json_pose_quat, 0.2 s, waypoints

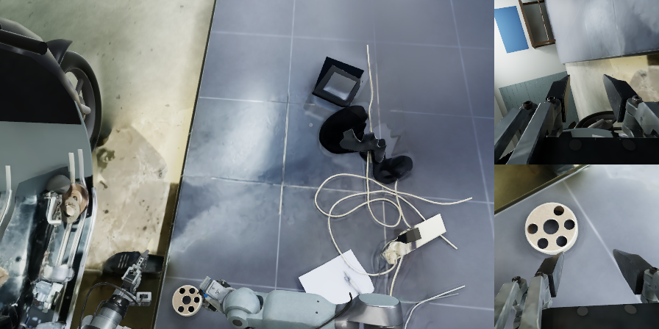R 293 114 288, 28 39 -88, 83 -56 2, 59. L 373 292 472, 90 -33 -27, -19 24 -95, 37. Camera 79 -36 1670, 45 1 -89, -1 -100 -2
{"right": {"position": [0.293, 0.114, 0.288], "rotation": [0.110, -0.855, -0.456, -0.223], "gripper": 0.059}, "left": {"position": [0.373, 0.292, 0.472], "rotation": [0.383, -0.403, 0.686, -0.469], "gripper": 0.037}}

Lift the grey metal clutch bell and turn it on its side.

{"right": {"position": [0.291, 0.134, 0.278], "rotation": [0.115, -0.852, -0.465, -0.211], "gripper": 0.058}, "left": {"position": [0.370, 0.297, 0.475], "rotation": [0.397, -0.368, 0.704, -0.460], "gripper": 0.036}}
